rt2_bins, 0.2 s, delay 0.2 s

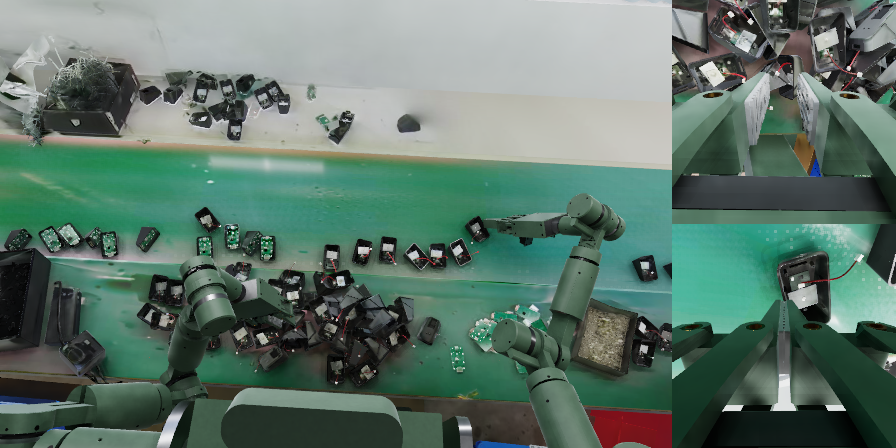R 646 -412 36, 42 46 -78, -45 86 26, 0. L 317 99 135, 7 -32 -94, 17 -93 33, 23. Camera 2 -18 1183, 47 1 -88, 6 -100 1

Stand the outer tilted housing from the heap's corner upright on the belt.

0 124 132 133 108 133 138 133 95 97 118 123 126 110 182
